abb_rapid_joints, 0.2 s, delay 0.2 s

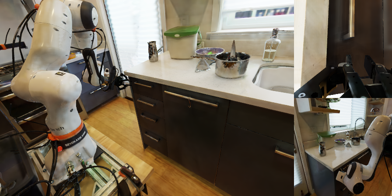R joints 22 36 21 -121 -105 111 48, 565 260 -82, 80 -43 -42, -47 -1 -88, 24. Camera -94 -567 377, 61 61 -51, 65 -75 -14
MoveAbsJ [21.9,36.1,21.0,-121.1,-104.7,110.9,48.1], vmax, fine, tool0;
g_MoveTo 24.1;

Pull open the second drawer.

MoveAbsJ [23.7,45.5,17.5,-123.5,-111.4,107.9,61.1], vmax, fine, tool0;
g_MoveTo 47.5;
